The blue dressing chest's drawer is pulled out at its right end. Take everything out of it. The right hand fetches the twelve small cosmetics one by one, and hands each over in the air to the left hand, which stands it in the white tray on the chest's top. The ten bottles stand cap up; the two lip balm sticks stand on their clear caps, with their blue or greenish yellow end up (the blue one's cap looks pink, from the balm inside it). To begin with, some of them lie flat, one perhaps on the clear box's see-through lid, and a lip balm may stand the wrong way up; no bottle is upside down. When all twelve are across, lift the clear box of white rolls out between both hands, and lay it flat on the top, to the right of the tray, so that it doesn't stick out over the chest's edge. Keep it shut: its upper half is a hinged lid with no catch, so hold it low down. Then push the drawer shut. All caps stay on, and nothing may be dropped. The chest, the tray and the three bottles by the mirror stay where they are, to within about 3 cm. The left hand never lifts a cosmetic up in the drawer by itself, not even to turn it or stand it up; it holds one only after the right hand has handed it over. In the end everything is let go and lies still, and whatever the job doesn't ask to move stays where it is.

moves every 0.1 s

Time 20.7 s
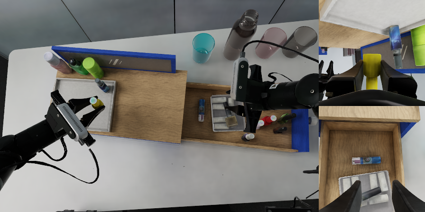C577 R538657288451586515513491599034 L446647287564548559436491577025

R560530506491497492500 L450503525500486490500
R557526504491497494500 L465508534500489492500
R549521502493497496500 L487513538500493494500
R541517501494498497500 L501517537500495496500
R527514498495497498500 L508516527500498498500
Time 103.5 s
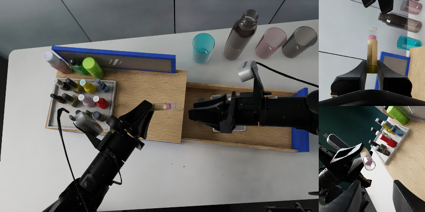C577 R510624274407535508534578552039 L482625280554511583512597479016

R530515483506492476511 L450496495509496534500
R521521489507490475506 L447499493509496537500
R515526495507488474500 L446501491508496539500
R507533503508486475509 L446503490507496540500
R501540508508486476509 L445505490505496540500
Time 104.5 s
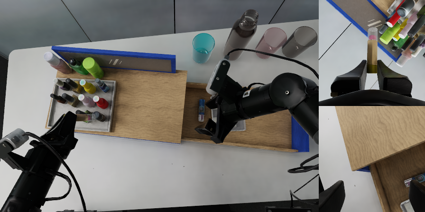C577 R517651276443582494539533586076 L437622274516541590420558488016

R508555522513483482511 L451505499497501543500
R508553523513482482511 L455511504496503542500
R508552523513481483507 L459516508494505541500
R507548524513482485500 L474530514495507532500
R506544525512483486500 L487543519495509524500
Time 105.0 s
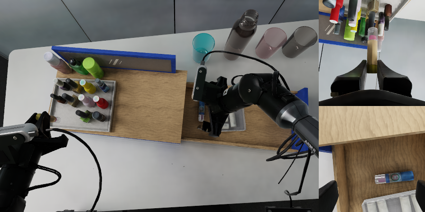C577 R519670283464593496519511598090 L421627276495550587401508490016

R504536522509487490500 L501548520498509513500
R502531519507491492500 L509548518499508505500
R501523512505495495500 L509536513500505501500
R500516508503498497500 L506524509501503499500
R500510505 L504512505
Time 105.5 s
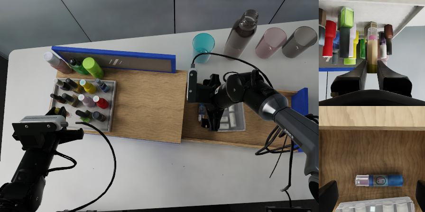C577 R520679288471596499509504600090 L423643282499552585400499499016

R500507504 L502507502
R500506504 L501505500
R500506504 L500505499
R500506504 L500505498
R500505503 L500505498
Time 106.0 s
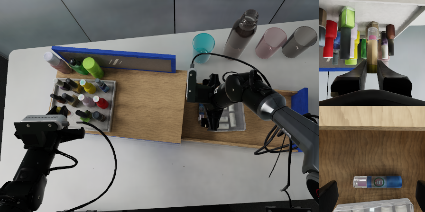C577 R519680288471596499509503600090 L423644283500552586400500500016

R500503502 L500504498
L500503499
hold
hold
hold
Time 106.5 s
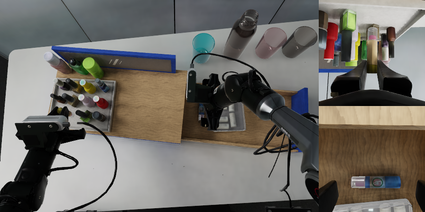C577 R520681289472596500509503600090 L423645282500552585400500500016

hold
R499508500 L499506500
R498517500501501501500 L499512500499500500500
R498524499 L498515500
R498527497 L499515500
R499522495 L499511501
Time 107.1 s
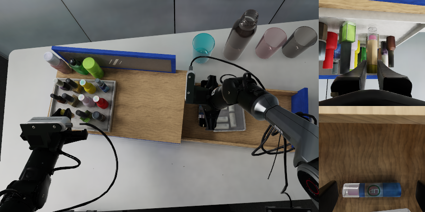C577 R519688290471596502509500600090 L423650282501553585400501500016

R500515495 L499507501
R500508495 L499503501
R501505495 L499503500
R501504494 L499503499
R501503494 L498503498
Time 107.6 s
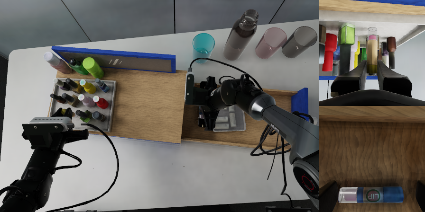C577 R519690290471596503509500600090 L423650283501552585400500501016

R501503494498500499476 L498503498498500500521
R501503494498500499476 L499503498498500501520
R501502495498501500487 L500502498498500500512
R501502495498500500495
R501498495498500500495 L499497496
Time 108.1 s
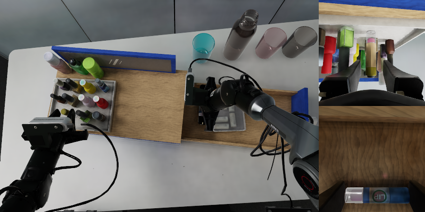C577 R518690290471596502509500600071 L423651282500554584400500500035

R501495496498500500495 L499492494501500500500
R501484496500500500505 L500483485504500499500
R501474496501498501500 L500476478506500498500
R500459496505495502500 L513475476508504494500
R499450495508492503500 L526476479510509489500
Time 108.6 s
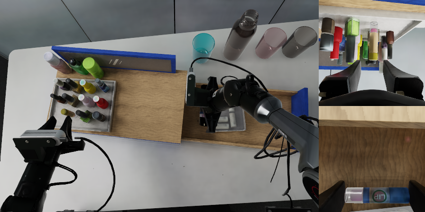C577 R519682288469595503507499600071 L425644275504548588400504502035

R497447491512488504500 L547480484508516484500
R495448488516484505500 L564482488506523480500
R488451487519482506500 L573484490501527478508
R482453487520482507500 L576487489497529477508
R473455489522482508500 L575491489492530478500
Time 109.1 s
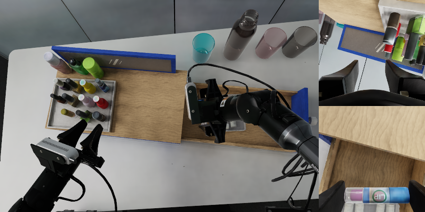C577 R515664281460591513485479597071 L450639271542538582410530532043

R467457491522483508500 L572492490489530478500
R461461492522483508500 L566495491485530479500
R457463492521483508500 L562498492482530481500
R456465493520484508500 L556501495479529483500
R457466493519486508500 L552504497477528486500
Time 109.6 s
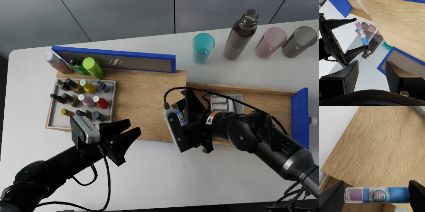C577 R499652275446581523466454582071 L475641270580538547440563550043

R462470496517489507500 L546507502478524490500
R467472499514491507500 L543509506481521493500
R475476502510495506500 L534508506487514496500
R481478505508497505500 L526506504493508497500
R488482506505500504500 L516501501497504498500
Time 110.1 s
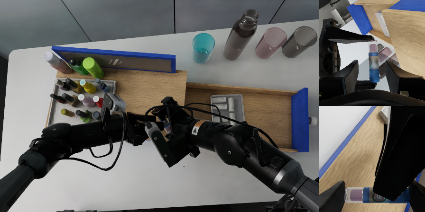C577 R489647272439575526460443571071 L489646273590538521456578545043

R492485507504501503500 L509498500
R495488507503501503500 L505495501
R496488507503501502500 L504495502
R496488507503501502500 L504495501
R496489507503501502500 L504495501
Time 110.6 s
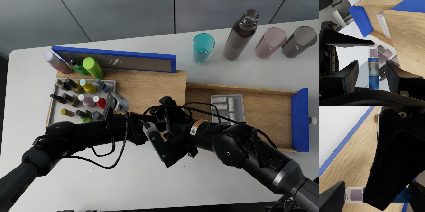C577 R488646272439574527461441571071 L490646273590538519457578545043

R497491506503500502500 L503496501
R498494504 L501497501
R499496502
R500498501
hold
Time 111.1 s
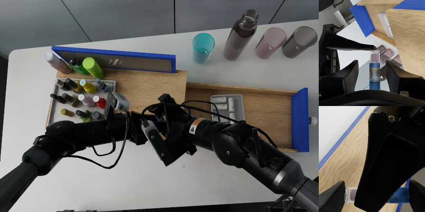C577 R487644273438573529462440570071 L491645273591537519458579546043

hold
hold
hold
L502502503
L504504506
L504504505500499499486
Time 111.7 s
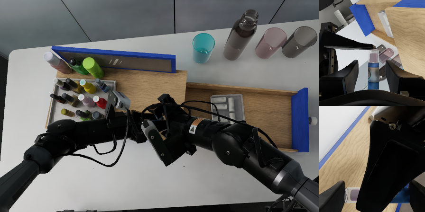C577 R487644273437572529462439570071 L491646274591537519459579545040

L503504503501499500486
L501503501501500500475
L501503500501500501481
L500503500501500501491
L500502499501500501495
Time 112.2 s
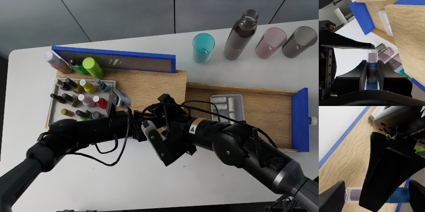C577 R487644273437572529462439570071 L492646275591536520459579545016

R500500500499500500519 L500502499501500501495
R500500499499500500519 L500503499500500501495
R503496498498501500511 L500502499500500501505
R507492497497502501500 L499502500
R515491500492509502500 L496500499501499501500
